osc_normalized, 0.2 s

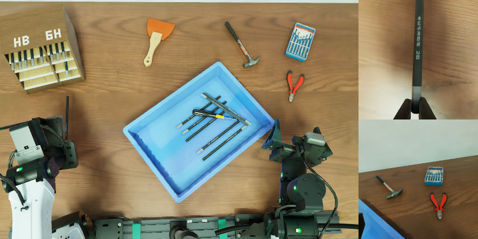R 236 -293 177, 97 -20 -13, -21 -97 -10, 99. L 217 303 85, 42 5 -91, 12 -99 0, 7. Camera 30 30 885, 32 -4 -95, -3 -100 3

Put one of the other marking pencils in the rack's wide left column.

[0.000, 0.000, 0.000, 0.000, 0.000, 0.000, -1.00, 0.024, 0.150, -0.024, 0.006, 0.001, 0.159, 1.00]
